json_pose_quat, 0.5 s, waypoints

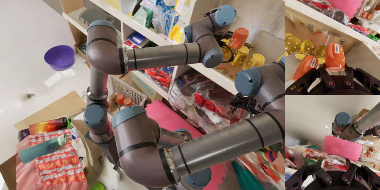R 253 -344 1077, 0 0 -100, -1 100 0, 88. L 637 -96 1125, 66 6 -75, -11 99 -1, 64. Camera -248 -144 1723, 49 28 -82, 49 -87 0
{"right": {"position": [0.253, -0.344, 1.077], "rotation": [0.001, 0.005, -1.000, -0.002], "gripper": 0.088}, "left": {"position": [0.637, -0.096, 1.125], "rotation": [0.356, -0.055, 0.933, 0.013], "gripper": 0.064}}

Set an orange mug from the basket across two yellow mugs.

{"right": {"position": [0.254, -0.344, 1.077]}, "left": {"position": [0.677, -0.111, 1.162], "rotation": [0.396, 0.048, 0.914, -0.079], "gripper": 0.024}}
